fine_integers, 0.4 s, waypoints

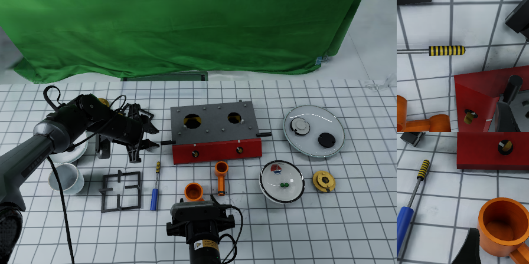R 239 22 63, 82 10 -57, 13 -99 0, 65. L 399 140 84, 20 -48 -85, 98 10 18, 33. Camera 89 18 676, 49 1 -87, 1 -100 0
23941,2209,6287,-27290,-1728,-14288,6476,39910,14019,8414,18031,19019,-3009,3318

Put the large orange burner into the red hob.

23955,1009,8687,-24453,-6415,-12707,6532,39843,13939,8427,18079,19050,-3054,3368
